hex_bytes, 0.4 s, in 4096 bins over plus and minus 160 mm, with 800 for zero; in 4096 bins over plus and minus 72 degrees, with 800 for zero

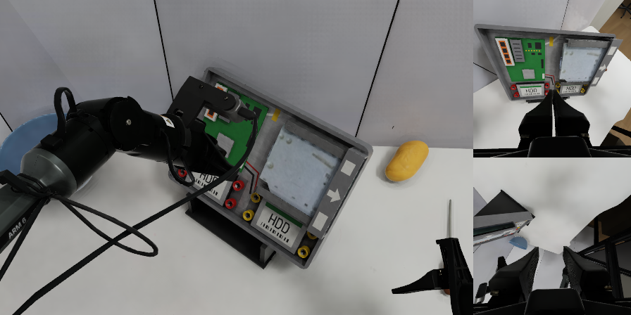R 211 564 178, -64 74 20, 7 31 -95, 43. L -40 520 404, 48 78 41, 74 -11 -66, 0. Camera 774, -2 79 61, 100 2 0

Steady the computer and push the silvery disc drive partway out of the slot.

82D73D8D67E777F9519328237F691B7F2802806FFF
